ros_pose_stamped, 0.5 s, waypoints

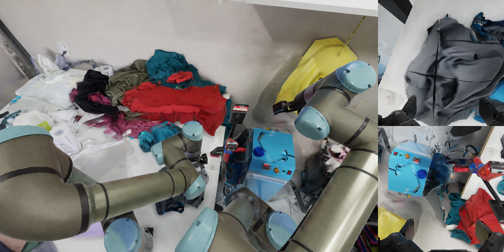R 368 -337 423, 46 -1 -89, 0 100 -1, 88. L 295 26 112, 0 0 -100, -15 99 0, 88. Camera -118 69 967, 62 -4 -78, -5 -100 2
right_pose: {position: {x: 0.3675, y: -0.3366, z: 0.4228}, orientation: {x: 0.001, y: 0.972, z: -0.004, w: 0.237}}
right_gripper: {position: 0.0876}
left_pose: {position: {x: 0.2954, y: 0.0260, z: 0.1120}, orientation: {x: -0.077, y: 0.997, z: -0.001, w: 0.001}}
left_gripper: {position: 0.0876}

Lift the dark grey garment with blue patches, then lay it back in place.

left_pose: {position: {x: 0.3014, y: 0.0301, z: 0.0659}, orientation: {x: -0.047, y: 0.999, z: 0.002, w: 0.001}}
